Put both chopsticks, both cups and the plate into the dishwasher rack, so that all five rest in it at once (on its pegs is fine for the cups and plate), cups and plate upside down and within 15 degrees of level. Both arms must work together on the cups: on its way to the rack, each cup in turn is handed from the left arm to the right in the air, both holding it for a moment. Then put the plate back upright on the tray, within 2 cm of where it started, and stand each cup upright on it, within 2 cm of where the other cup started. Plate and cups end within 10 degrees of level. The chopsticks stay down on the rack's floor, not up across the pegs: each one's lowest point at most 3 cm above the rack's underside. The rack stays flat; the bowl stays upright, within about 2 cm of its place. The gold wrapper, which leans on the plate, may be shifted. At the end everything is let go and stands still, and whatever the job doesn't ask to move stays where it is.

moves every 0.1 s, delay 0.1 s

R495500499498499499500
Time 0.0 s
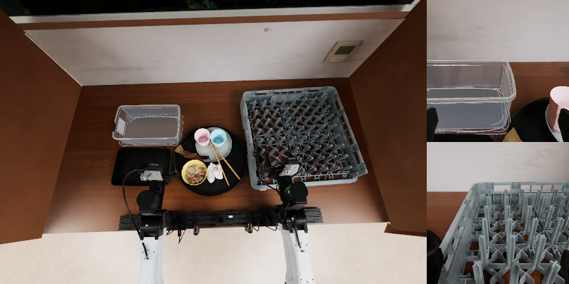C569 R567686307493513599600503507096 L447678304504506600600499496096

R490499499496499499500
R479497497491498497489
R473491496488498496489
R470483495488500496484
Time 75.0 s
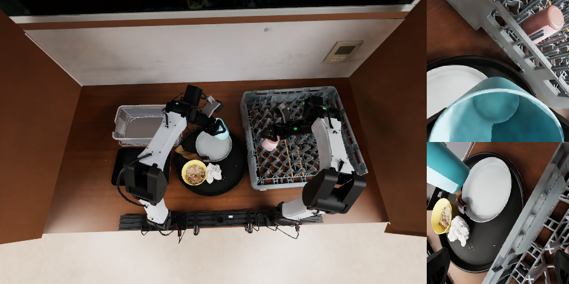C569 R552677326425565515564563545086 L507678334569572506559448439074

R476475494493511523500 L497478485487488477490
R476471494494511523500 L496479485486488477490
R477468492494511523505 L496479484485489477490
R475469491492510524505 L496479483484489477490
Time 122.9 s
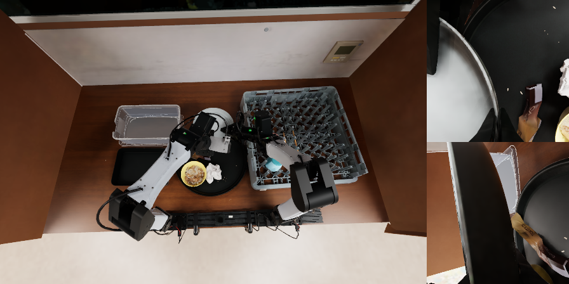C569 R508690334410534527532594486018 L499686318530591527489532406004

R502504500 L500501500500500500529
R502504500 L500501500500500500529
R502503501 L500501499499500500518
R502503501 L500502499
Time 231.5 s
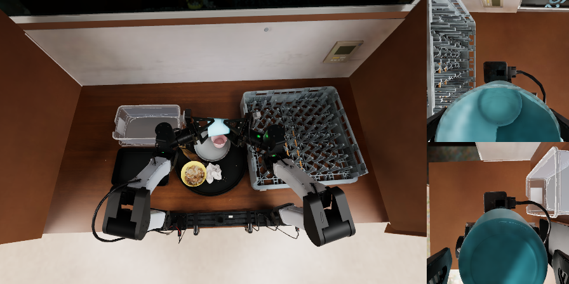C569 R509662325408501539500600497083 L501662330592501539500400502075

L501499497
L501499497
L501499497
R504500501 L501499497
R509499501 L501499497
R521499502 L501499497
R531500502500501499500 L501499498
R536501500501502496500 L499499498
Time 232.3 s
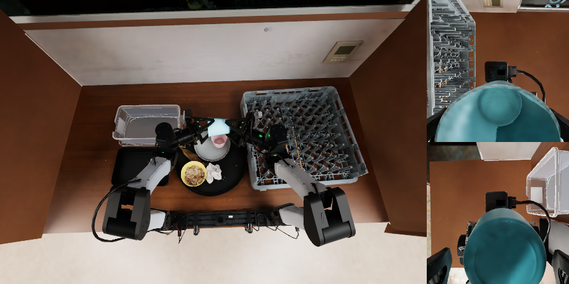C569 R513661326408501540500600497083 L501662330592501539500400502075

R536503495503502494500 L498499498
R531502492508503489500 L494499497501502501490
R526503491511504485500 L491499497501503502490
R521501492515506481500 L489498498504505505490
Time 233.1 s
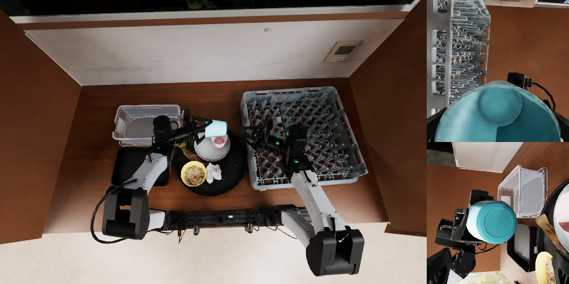C569 R528664319416523549529596505083 L498666330594515531513401510075

R526497505519513475505 L494489500527516518490
R527497504519513475500 L494490502529517518490
R527498504518513475500 L494494506530517517490
R527498504517513475500 L494499507530517517490
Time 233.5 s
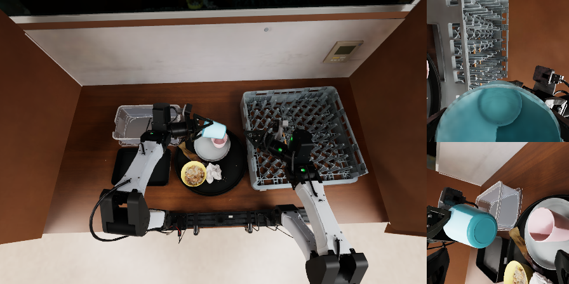C569 R534664317428532561551584516087 L497664328593531518532405496075

R528500503515514475500 L494502509529517517490
R528500502514514475500 L493503511528516518490
R526501500514514475500 L493505511526516519490
R526504500513513475500 L494506511524516519490
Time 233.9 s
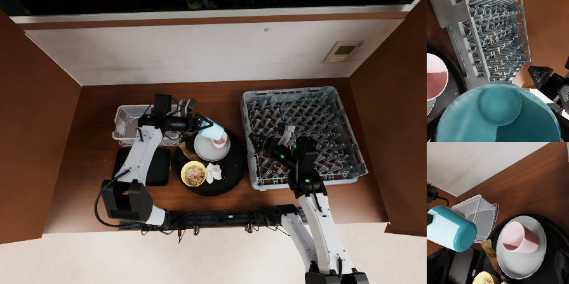C569 R540662316443536574571567522087 L495664329589545509546415475075

R526508499511514475500 L494508511523516519490
R527514498509515475505 L495509510521516519490
R528517497508515475505 L495510508519516519490
R530517497507515475500 L495510509518515520490
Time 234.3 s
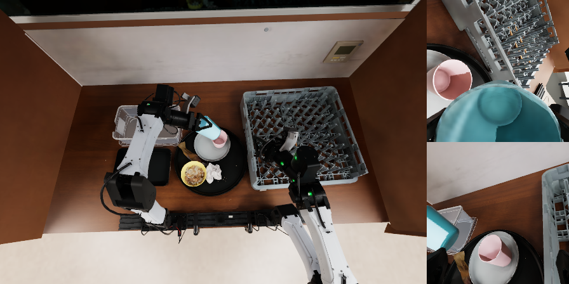C569 R546659314459533585586546523091 L493665331579561506556431454075

R530518497507516475500 L494511509516515520490
R529517496507516475500 L494511508515515520490
R530516495508516475500 L493512508514515520490
R530514497507516477500 L493512508514515520490
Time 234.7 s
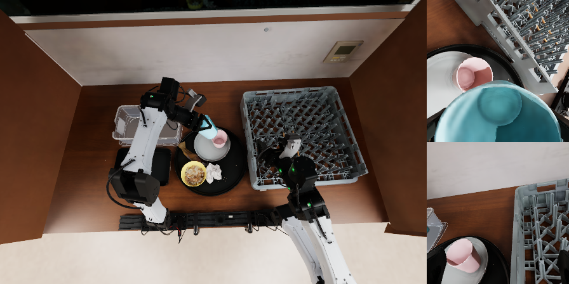C569 R552661312476530592596524517091 L492666332566575505560451437075

R528512498507515478500 L493512508513515521490
R523511499504512483500 L492512508513514521490
R519512499502510486500 L492512508512514521490
R514511500500508491500 L491512508512514521490
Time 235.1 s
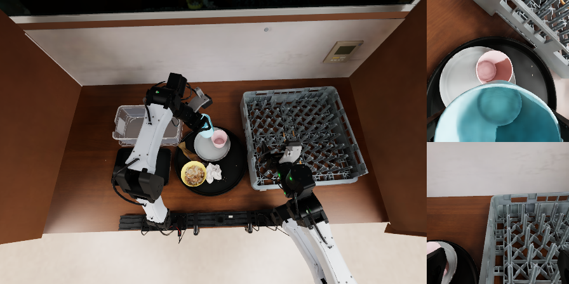C569 R558662311490526596599506509091 L491667333551586508558473423075

R510511500499506494500 L491513509511514521490
R507511501499504496500 L492517508510512519490
R505511501498503498500 L492520507508511518490
R504512501498503498500 L493527505505508513490
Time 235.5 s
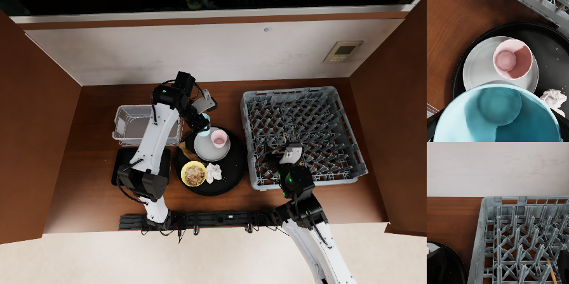C569 R559662311493525597600502506091 L489669335535593514551493414075

R504511501498503498500 L493533502502506510490
R504512501498503498500 L493533498499504507490
R504512501498503499500 L495526495499503504490
R504512500497502499500 L497519495499502502490
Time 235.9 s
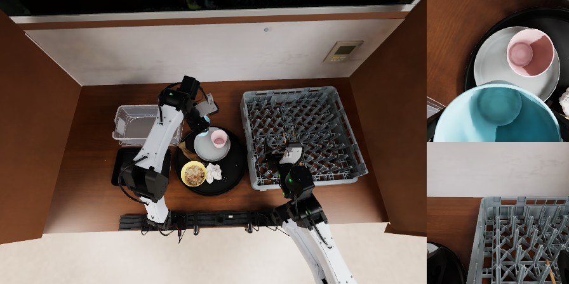C569 R559662311494524597600502506091 L488678337529595515548499413075

R504511500497502499500 L497515493
R503511500498502499500 L498511494
R503511501498502499500 L498511494
R503511501497502499500 L498508493
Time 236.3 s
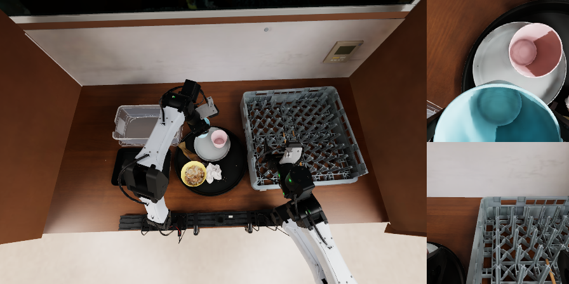C569 R559662311494524597600502506091 L488682337528595514548499412075

R503512501497502499500 L498508493
R503511501497502499500 L498508494
R503511501497502499500 L498507494
R503512501497502499500 L498506493
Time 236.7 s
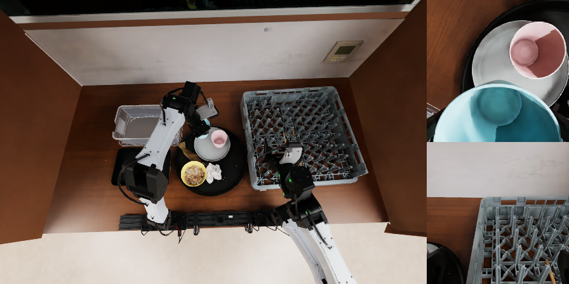C569 R559662311494524597600502506091 L488684337528595514548498412075

R503511501497502499500 L498504494
R503511501497502499500 L498502494
R503511501497502499500 L498502494
R503511501497502499500 L498502494
R503511501497502499500 L498502494
R503511501497502499500 L498502494
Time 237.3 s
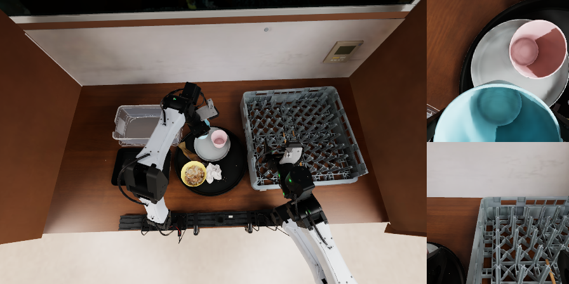C569 R559662311494524597600502506091 L488684337528595514548498412075

R503510501498502499500 L498502494
R503507501 L499501495
R502504500 L499501497
hold
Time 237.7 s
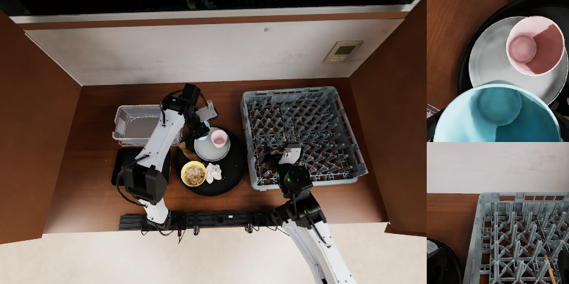C569 R560664311495526596600501505091 L488684336528595514547499412075

hold
hold
hold
hold
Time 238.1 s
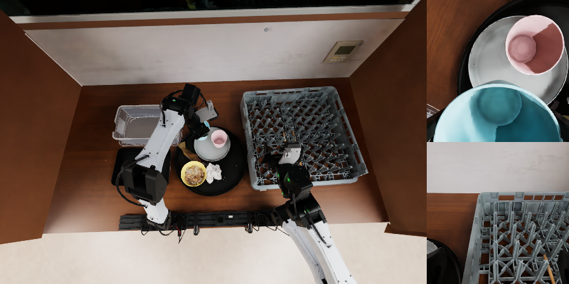C569 R560664311496526596600501504091 L487685336528595513547499412075

hold
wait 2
L500502500
L500505500
L500512500
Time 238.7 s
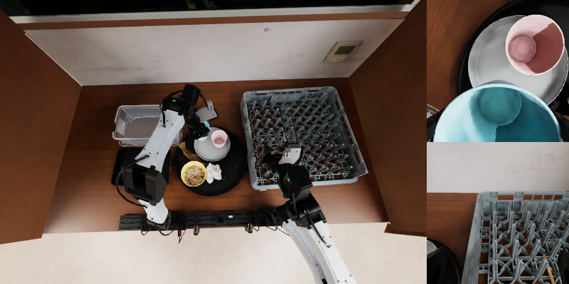C569 R560665311496526596600501504091 L488685336528595514547499412075

L500517499
L499524498
L499529498
L499531498
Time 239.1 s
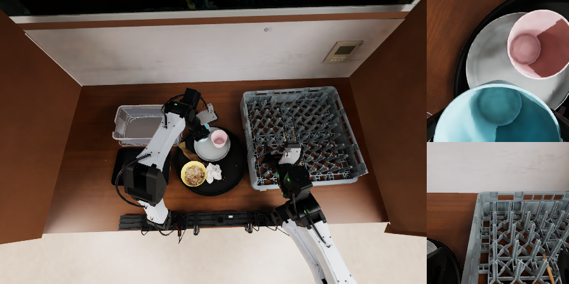C569 R560665311496526596600501504091 L488692336529595515547499412075

L499529497
L499523497
L498519498
L499517499
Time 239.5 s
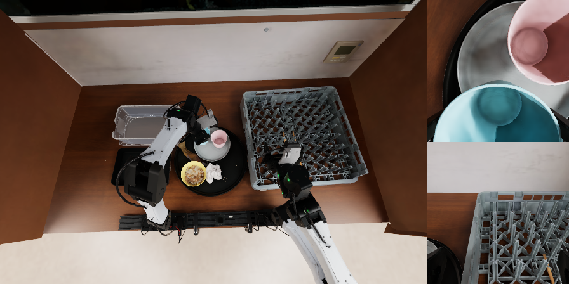C569 R560665311496526596600501504091 L488700335529595515547499412075

L499517499
L499516499
L499515499
L498516500
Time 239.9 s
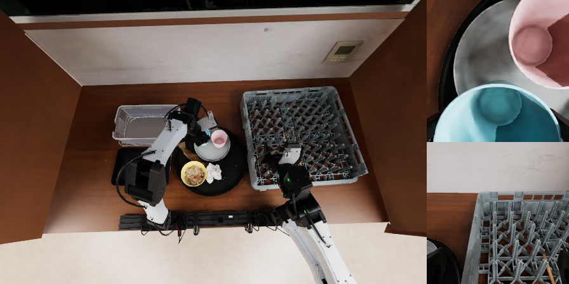C569 R560665311496526596600501504091 L488703335529594515547500412075

L498517500
L499515499
L499515498497500502490
L499515499497500502490
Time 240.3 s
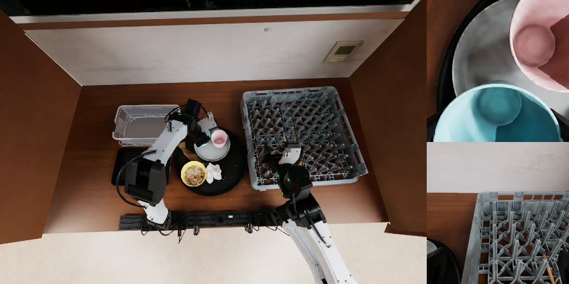C569 R560665311496526596600501504091 L488704335529594516547500412075

L498514499497500502490
L499513499497500501490
L499513499497500501490
L499513499497500501490
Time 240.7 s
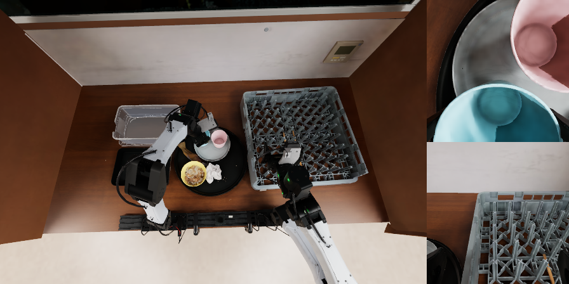C569 R560665311496526596600501504091 L488705335529594516547501412075

L499512499497500501490
L499512499497500501490
L499512499497500501490
L499512499497500501490
L499512499497500501490
L499512498496500501490
L499511498496500501490
L499509499
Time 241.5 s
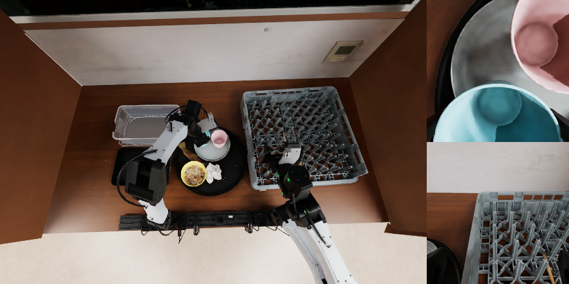C569 R560665311496526596600501504091 L488707335529595515546500411075

L499505499
L500505499
L500505499
L500505499
L500505499
L500505499
L500504499
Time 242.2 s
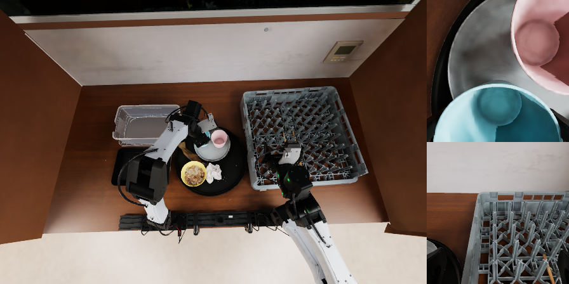C569 R560665311496526596600501504091 L488708335528595514546499411075

hold
hold
L500501500500500500521
L500501500500500500521
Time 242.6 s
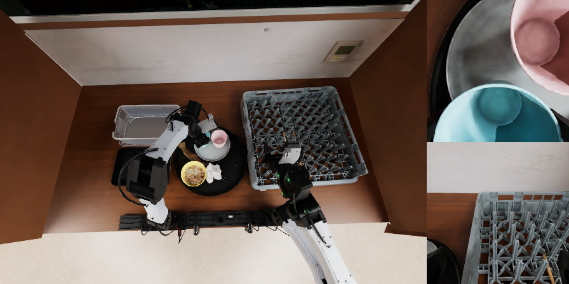C569 R560665311496526596600501504091 L488708335528595514546499411077

L500501500499500500518
hold
hold
L501498501
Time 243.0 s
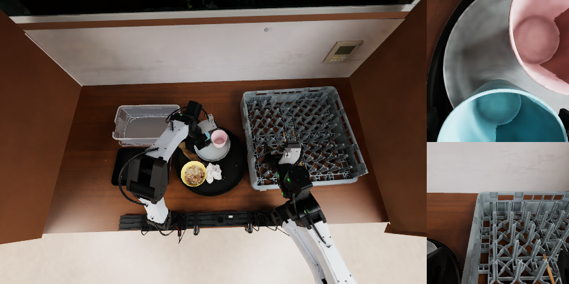C569 R560665311496526596600501504091 L487709335528595513546499411094

L501498501
L501498502
L501494502
L502490503
L502478506
L503467510503500499500
L504455513505499498500
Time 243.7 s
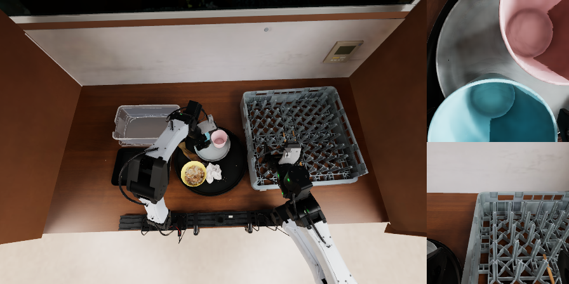C569 R560665311496526596600501504091 L487705333527596510546496411094

L504448511505499498500
L500448507507496497500
L496448504510494495500
L488453495512489493500
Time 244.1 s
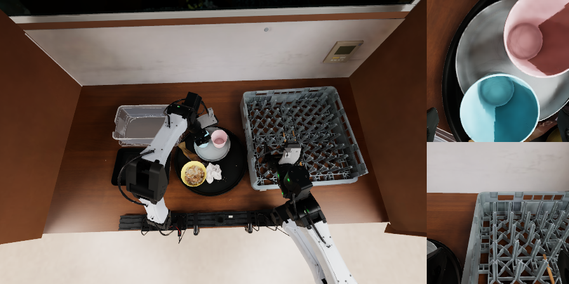C569 R560665311496526596600501504091 L487695334527596511547497412094

L482455489515485491500
L475465481514481490500
L474474476512479490500
L473480475511478489500
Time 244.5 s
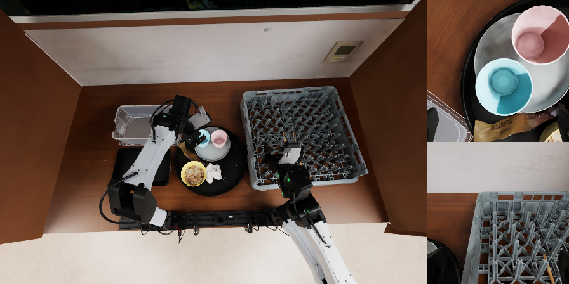C569 R560665311496526596600501504091 L480684330532590531560507420094

L473480475511478489500
L472480475511478489500
L472480476511478489500
L471481476511478489500
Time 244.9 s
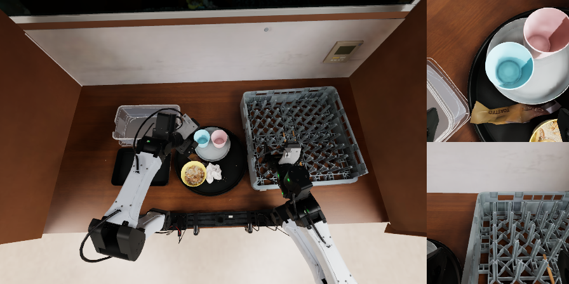C569 R560665311496526596600501504091 L472678322532581549575510435094

L471482477512477489500
L471483477512477489500
L470484477512477489500
L478490486507483492500
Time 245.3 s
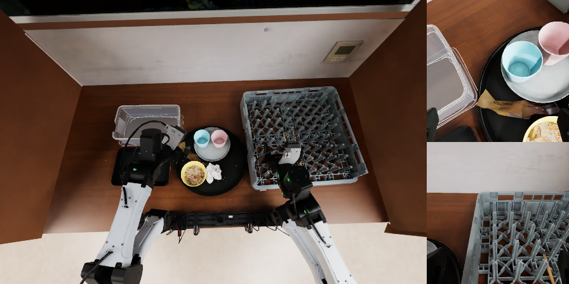C569 R560665311496526596600501504092 L463672314528569567588509453094

L480491488507485492500
L481492488507486493500
L481493486507485493500
L487492491506489494500
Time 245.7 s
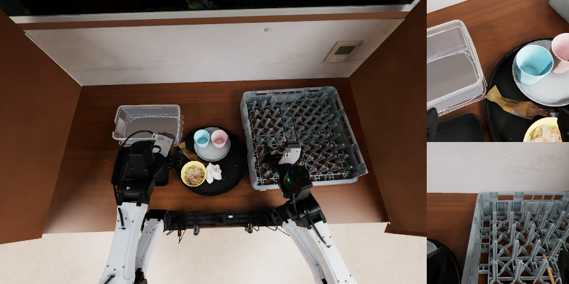C569 R560665311496526596600501504092 L458669310523562575594506466094

L487495493505490495500
L487496494504491495500
L488496493504491496500
L489495494504492496500
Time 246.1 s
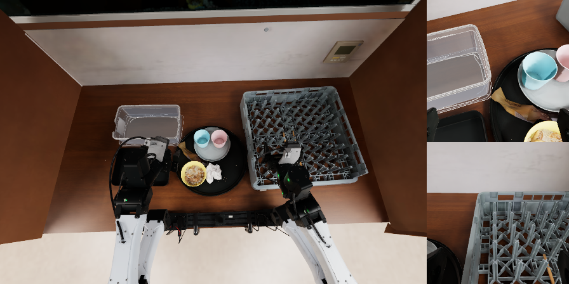C569 R560665311496526596600501504092 L455667308520557580596504473095

L490496494504492496500
L492498495503493497500
L492498495503494497500
L491498495503493497500
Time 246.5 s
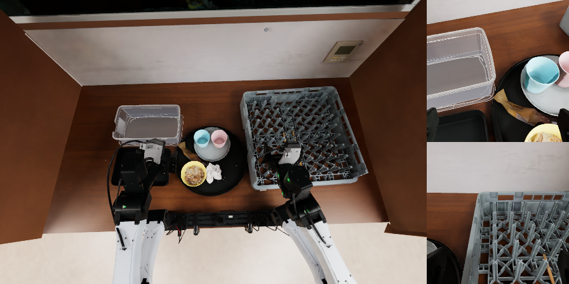C569 R560665311496526596600501504092 L453665306518554582597502477095

L491498495503494497500
L494499497502495498500
L495500498502496499500
L497501499501497499500
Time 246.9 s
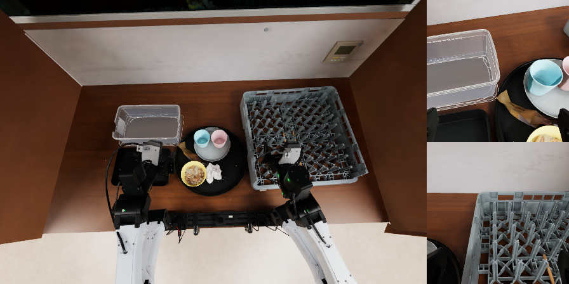C569 R560665311496526596600501504092 L452665306516553583598501480095

L497500499501497499500
L497500499501497499500
L497500499501498499500
L497500499
L497500499
L497500499
L498500499
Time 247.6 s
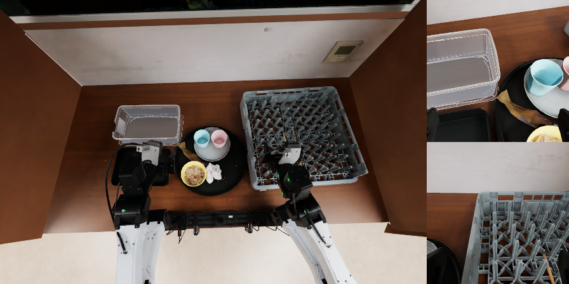C569 R560665311496526596600501504092 L451665305516553583598501481095

L498500499
hold
hold
hold
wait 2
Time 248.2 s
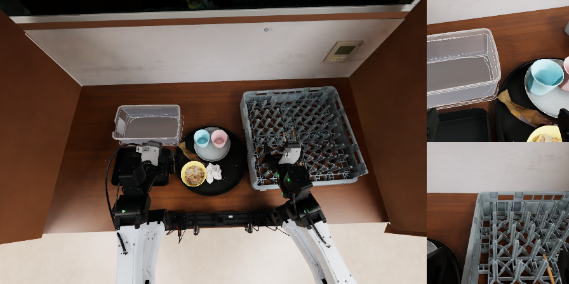C569 R560665311496526596600501504092 L451665305515553584598501482095

hold
hold
hold
hold
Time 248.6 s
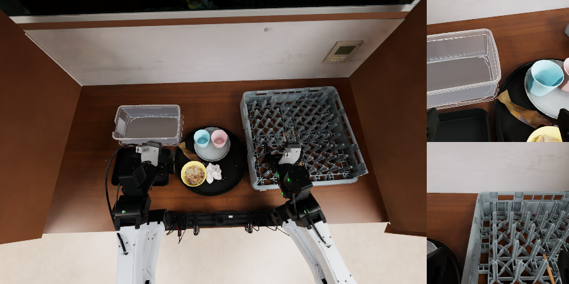C569 R560665311496526596600501504092 L451665305515552584598500482095

hold
hold
hold
hold
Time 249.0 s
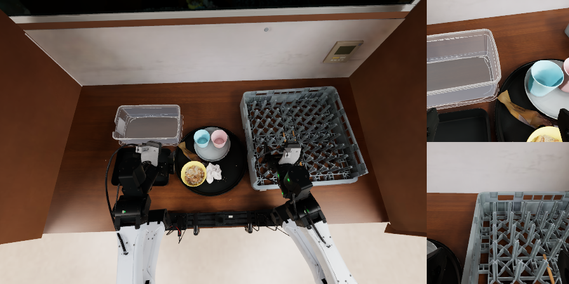C569 R560665311496526596600501504092 L451665305515552584598500482095

done
